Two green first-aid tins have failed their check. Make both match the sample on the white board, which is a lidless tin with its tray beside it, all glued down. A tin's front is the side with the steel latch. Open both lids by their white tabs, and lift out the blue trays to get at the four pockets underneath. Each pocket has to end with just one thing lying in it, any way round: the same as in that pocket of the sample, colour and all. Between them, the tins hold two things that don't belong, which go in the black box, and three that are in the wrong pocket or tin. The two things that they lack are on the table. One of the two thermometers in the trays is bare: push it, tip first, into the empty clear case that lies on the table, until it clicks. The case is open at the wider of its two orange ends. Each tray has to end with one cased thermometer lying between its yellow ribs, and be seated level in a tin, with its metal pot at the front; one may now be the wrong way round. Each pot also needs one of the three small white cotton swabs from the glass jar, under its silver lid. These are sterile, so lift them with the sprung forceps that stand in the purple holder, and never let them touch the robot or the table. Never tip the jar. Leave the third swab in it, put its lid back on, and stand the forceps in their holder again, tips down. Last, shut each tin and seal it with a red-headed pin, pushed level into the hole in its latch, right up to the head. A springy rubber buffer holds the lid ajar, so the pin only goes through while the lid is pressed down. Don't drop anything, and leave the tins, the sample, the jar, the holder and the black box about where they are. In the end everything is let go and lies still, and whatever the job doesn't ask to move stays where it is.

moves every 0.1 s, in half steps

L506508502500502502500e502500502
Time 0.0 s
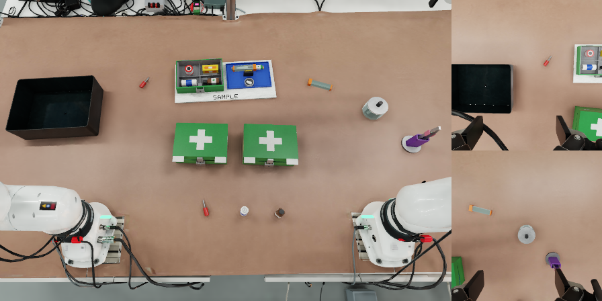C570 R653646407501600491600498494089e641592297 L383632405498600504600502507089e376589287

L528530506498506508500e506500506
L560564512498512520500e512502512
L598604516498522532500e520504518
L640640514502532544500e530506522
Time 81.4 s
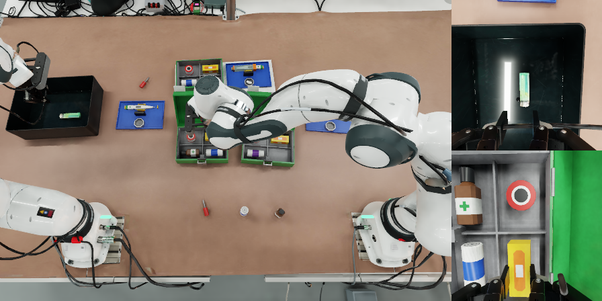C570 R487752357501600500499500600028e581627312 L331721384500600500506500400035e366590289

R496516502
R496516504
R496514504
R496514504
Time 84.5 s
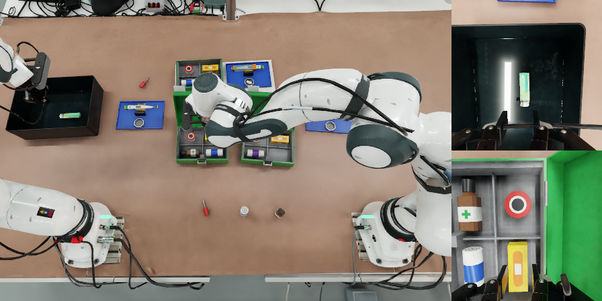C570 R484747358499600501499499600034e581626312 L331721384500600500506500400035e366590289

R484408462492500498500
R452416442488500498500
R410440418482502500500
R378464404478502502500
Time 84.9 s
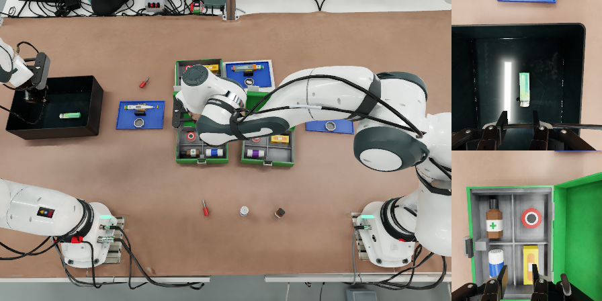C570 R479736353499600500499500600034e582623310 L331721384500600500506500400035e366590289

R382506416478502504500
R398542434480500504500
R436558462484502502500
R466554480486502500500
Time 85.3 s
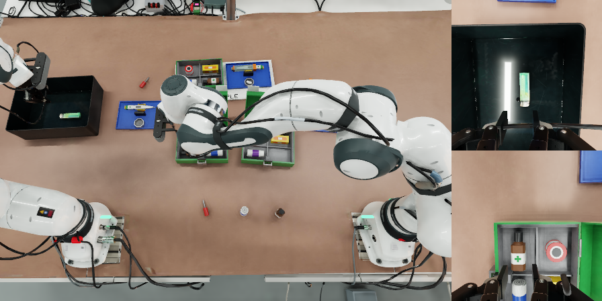C570 R464737343497600495499505600034e574634309 L331721384500600500506500400035e366590289

R484534488488502500500
R492514488488502500500
R494498486490500500500
R496494484490500500500
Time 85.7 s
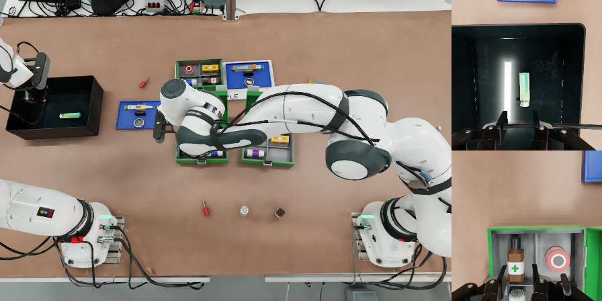C570 R462743343497600494500506600034e572639310 L331721384500600500506500400035e366590289

R498494484490500500500
R500496482490500500500
R500496482490500500500
R500496482490500500500
R500496482490500500500
R500496482490500500500
R500496482490500500500
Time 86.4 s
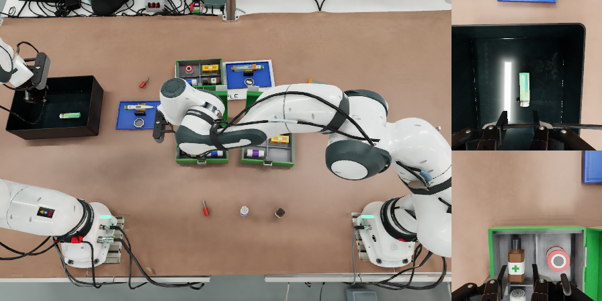C570 R462743343497600493500507600034e572639310 L331721384500600500506500400035e366590289

R500496484490498500500
R500496490494498500500
R500498494
hold
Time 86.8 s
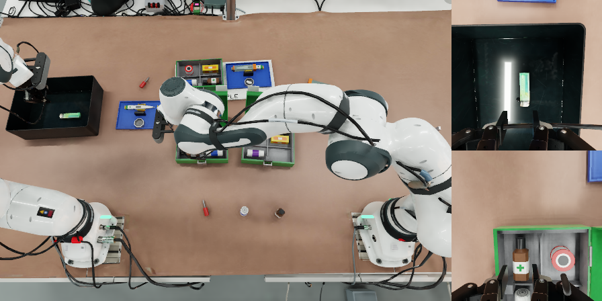C570 R462742342497600491501509600034e572639310 L331721384500600500506500400035e366590289

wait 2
R502506496
R502512496
R504518496
R504520496
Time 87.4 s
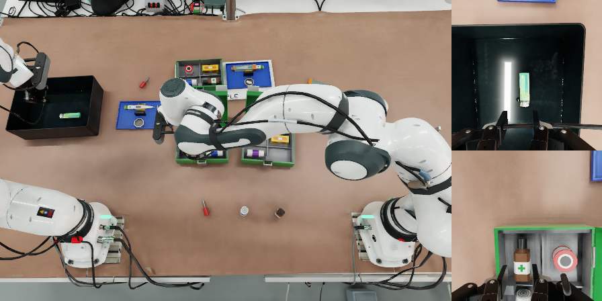C570 R463743341498600490500510600034e572639310 L331721384500600500506500400035e366590289

R504518496
R502518498
R502520498
R500520498
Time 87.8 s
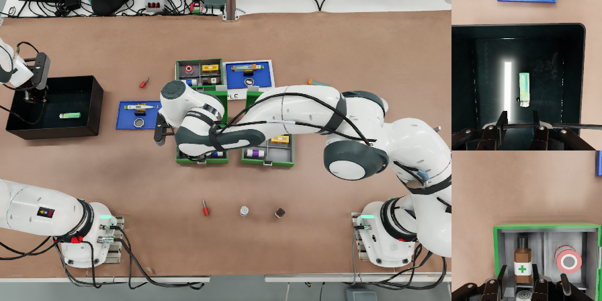C570 R463746340499599490500510599034e572640310 L331721384500600500506500400035e366590289

R500522500
R500520500
R500522500
R500522500
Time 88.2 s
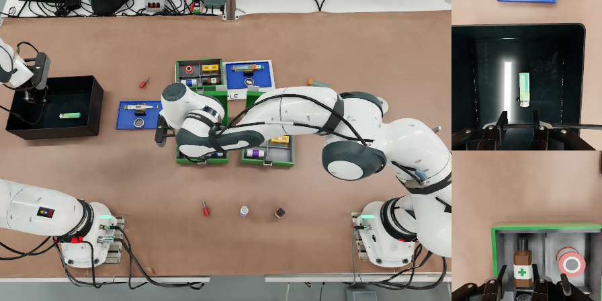C570 R463749340499599489501511599034e571642310 L331721384500600500506500400035e366590289

R500522502
R500524502
R500520502
R500514502
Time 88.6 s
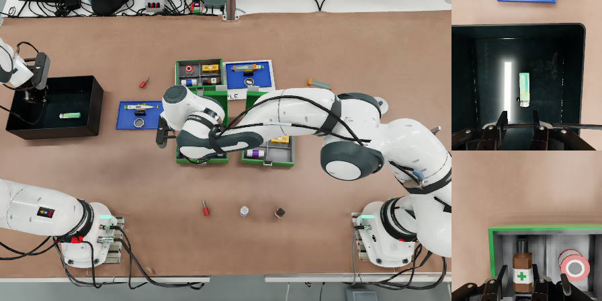C570 R464751340499599489501511599034e571643310 L331721384500600500506500400035e366590289

R500508504
R500504504
R500502504
R500502504
R500502504
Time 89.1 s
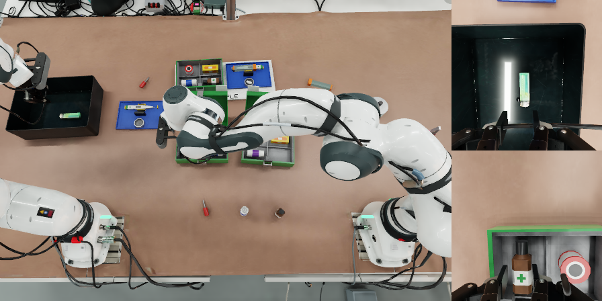C570 R463752340498599489500511599034e571643310 L331721384500600500506500400035e366590289

R502504502
R504504502
R506500500
R504498500
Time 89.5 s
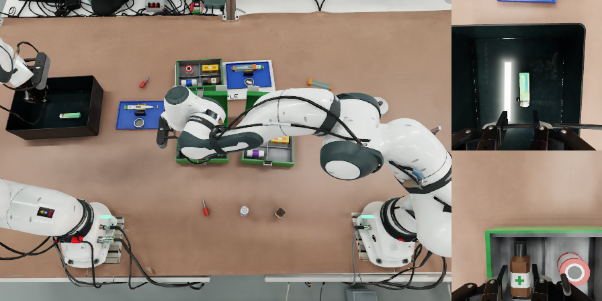C570 R463753340497599489500511599034e571643311 L331721384500600500506500400035e366590289

R504496500
R504496500
R504502500
R504508500
R504514500
R504520500
R504520502
R502516502
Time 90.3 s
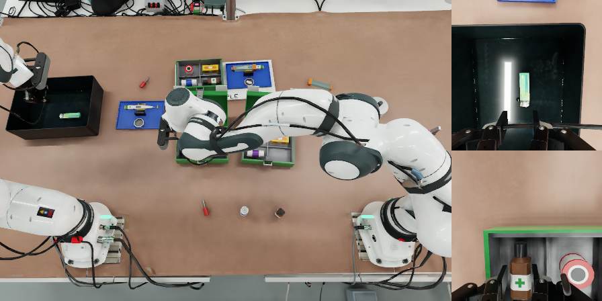C570 R463755340497599489500511599034e571644311 L331721384500600500506500400035e366590289

R502510502
R502504502
hold
hold
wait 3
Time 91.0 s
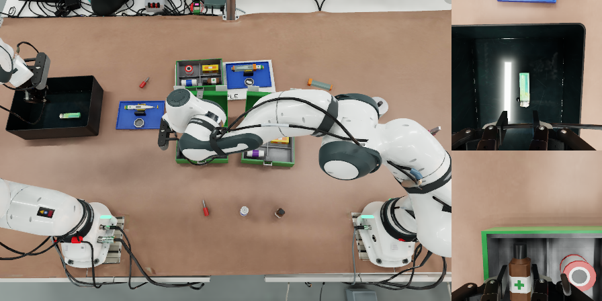C570 R463756340497599489500511599034e571644311 L331721384500600500506500400035e366590289

R502500502500498500465
R502500502500498500465
R502500504500498500466
R502500504502500500473
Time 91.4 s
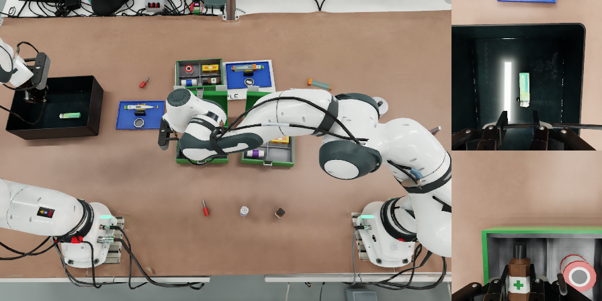C570 R463756340497599489499511599027e571644311 L331721384500600500506500400035e366590289

R502500502502500500473
R500500502502500500473
hold
hold
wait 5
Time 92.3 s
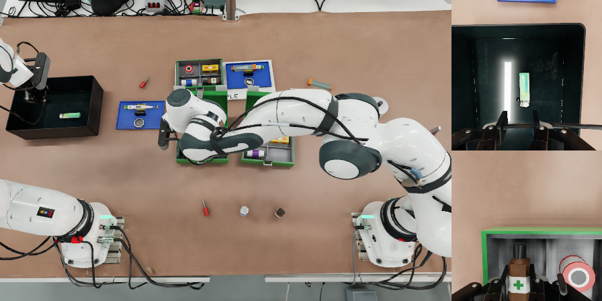C570 R463756340497599489499511599027e571644311 L331721384500600500506500400035e366590289

hold
R502484502 L550504486498502500500
R502466502 L600508472
R502450504 L648510460
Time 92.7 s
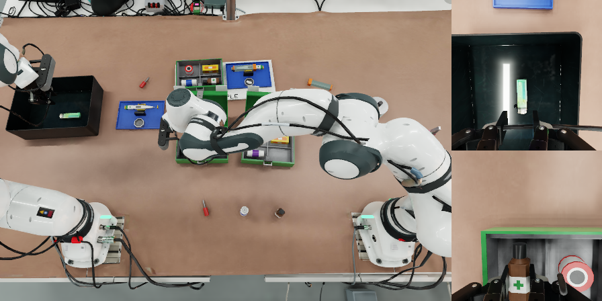C570 R463755341496599490499510599027e571644311 L338723382501600499505499400035e366590288

R504436504 L672506452498500502500
R506420502 L676500446
R512410500 L668498442500500504500
R546410498500502494490 L662498442500500504500
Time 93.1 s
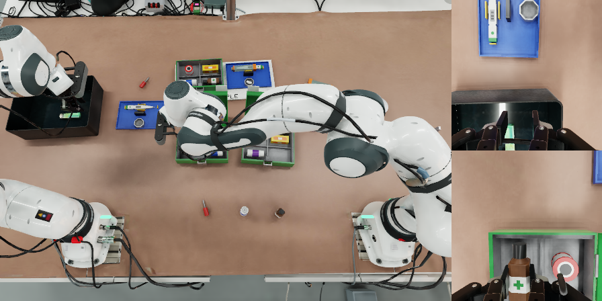C570 R462747342495599490499510600027e572641311 L362726377502600497504497400035e368589282

R580414496500502494490 L658500444
R604440492500504494490 L658500446500500504500
R616460488500504494490 L658502448
R616476486502504496490 L660502450500500502500
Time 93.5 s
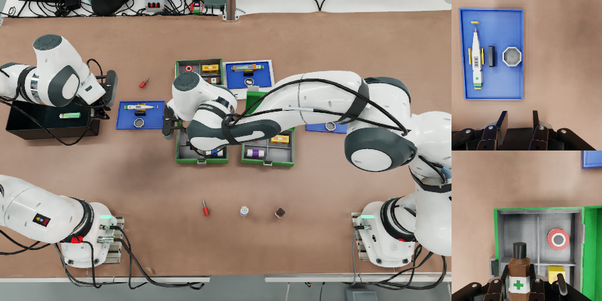C570 R472738343496600491500509600027e580627311 L390727368500600495502495400035e370588278

R612484484 L662504450
R634486484504506498490 L664504450498498500500
R656484484504506498490 L664506450
R678480486504506500490 L666510452496498502500
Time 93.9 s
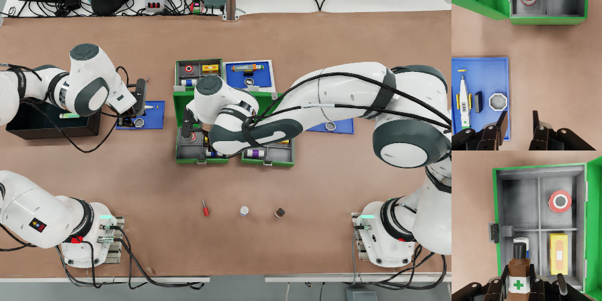C570 R489739342497600493501507600027e590615309 L415728360501600495501495400035e373588279

R692474486506508500490 L666516456
R696472486506508500490 L670518462496498502500
R696470484504508500490 L672520466494496502500
R692470484504508502490 L674520468494496504500
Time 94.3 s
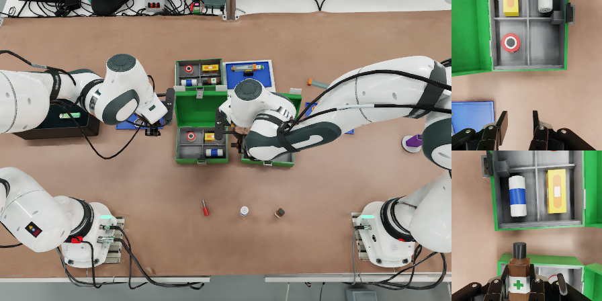C570 R513739341498600497503503600027e602604304 L436729353502600494500494400035e379588282

R686470484504508504490 L676522468494496504500
R680472486504508504490 L678522466494498504500
R676472486504508504490 L678522464494498504500
R638488490504508504490 L676522462494498504500
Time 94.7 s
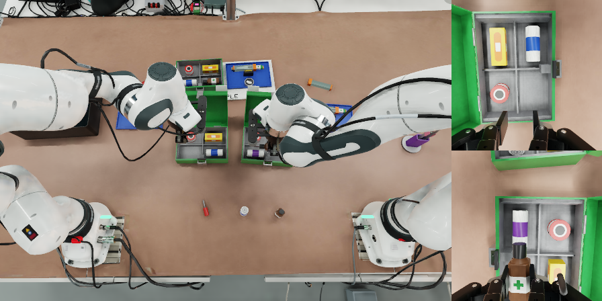C570 R542738339499600499505501600027e616594293 L464731346502600493499493400035e392591290

R602504494502508506490 L674522460492496504500
R554512498502506506490 L640536470492496504500
R520516502500506506490 L606548478494496504500
R500510508498506506490 L560552490494496504500
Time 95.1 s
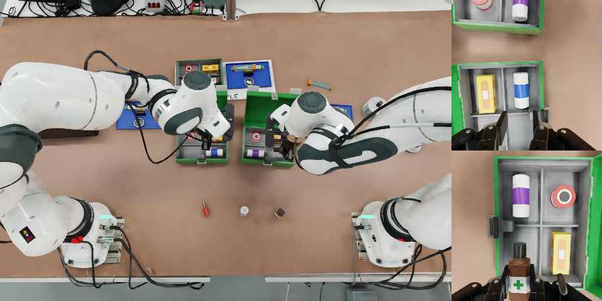C570 R553741337499600501506499600027e621592289 L483734341502600491498491400035e402596295

R492506512498506504490 L530546498496494504500
R490504514498506504490 L516534502498494504500
R488504516498506504490 L512522502
R490504516498506504490 L512510502
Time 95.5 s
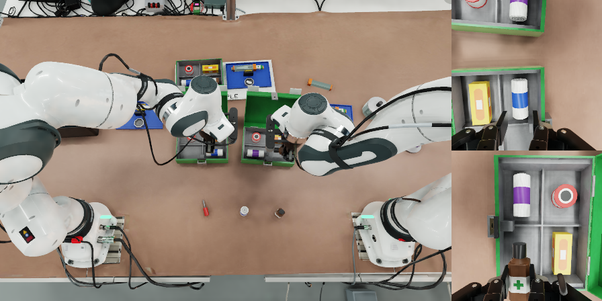C570 R553742337498600501506499600027e621592289 L485741341500599489498489401035e407599299

R490502516498506504490 L512506502
R490500516498504502490 L512504502
R490500514 L510504502
R490500516 L510504502
R490498516 L510504502
R490498516 L510504502
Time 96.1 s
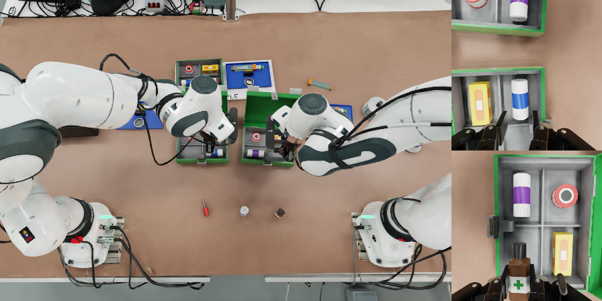C570 R553743337498600501506499600027e620592290 L485741341500599489499489401035e407599299

R490498516 L510504502
R490498516 L510504502
R490498516 L508504500
R490498514 L504504500
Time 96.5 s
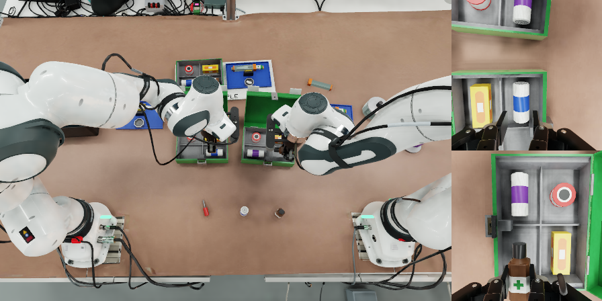C570 R554742338498600501507499600027e620592290 L486742341501599489501489401035e408600300

R488498510
R486500504
R488500500
R488500500
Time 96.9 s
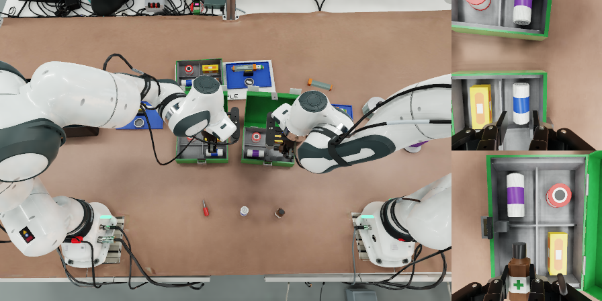C570 R553742339498600501508499600027e620592291 L487742341501599489501489401035e409600300

R488500500
R490498500
R490498500
R490498500 L496498502
R490498500 L496498502
R490498500
R490500498
